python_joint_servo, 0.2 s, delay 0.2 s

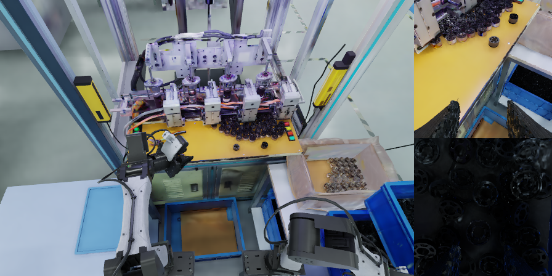R joints -106 81 37 -21 -7 -15, -63 -479 127, -1 -42 -91, -100 0 1, 36. L joints 10 68 57 -39 53 43, 304 105 338, 51 -73 -47, -82 -58 1, 39. Camera -96 46 1015, 57 -1 -82, -2 -100 0
right.servo_j([-1.847, 1.412, 0.639, -0.371, -0.115, -0.262])
right.gripper.move(0.036)
left.servo_j([0.175, 1.194, 1.002, -0.689, 0.932, 0.756])
left.gripper.move(0.039)

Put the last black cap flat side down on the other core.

right.servo_j([-1.854, 1.406, 0.640, -0.376, -0.137, -0.262])
right.gripper.move(0.035)
